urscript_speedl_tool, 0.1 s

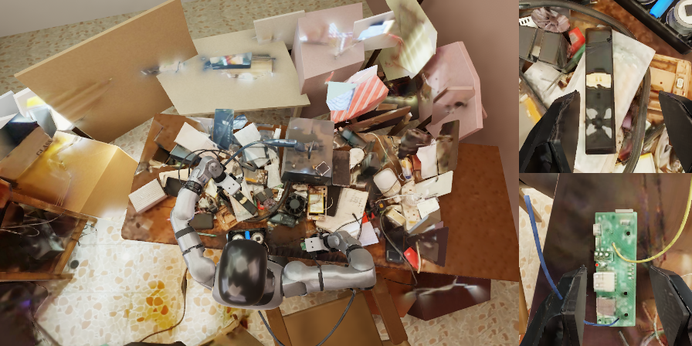R 233 1084 46, -38 92 -5, -16 -1 99, 45. L -88 975 230, 43 80 -42, -69 -1 -73, 58. Camera 1096, 1 95 31, 100 -1 0

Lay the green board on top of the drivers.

speedl(in_tool([0.000, 0.000, 0.000, 0.00, 0.00, 0.00]), a=5) # right
rq_move(124) # right
speedl(in_tool([0.000, 0.000, 0.000, 0.00, 0.00, 0.00]), a=5) # left
rq_move(71) # left
